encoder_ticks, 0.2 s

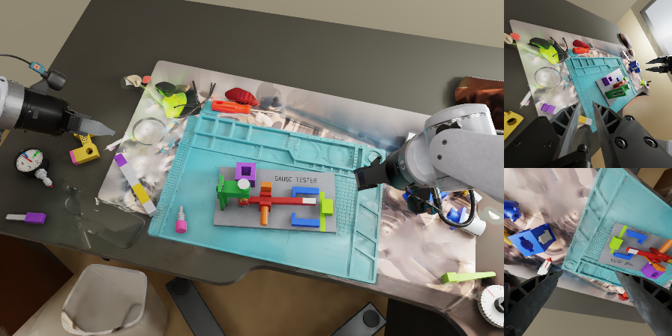R joints 23 -44 -41 -107 -44 -33 32, 450 -142 140, 31 16 -94, -37 93 4, 81. L joints -10 -18 35 -64 -81 37 -62, 446 373 167, 27 -65 -71, -41 -75 52, 19. Camera 83 40 790, 47 7 -88, 16 -99 0
2305,1544,1581,829,1546,1671,2409,81,1936,1846,2443,1318,1128,2464,1346,19

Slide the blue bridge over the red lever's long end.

2304,1596,1562,828,1457,1660,2348,82,1936,1846,2443,1318,1128,2464,1346,19
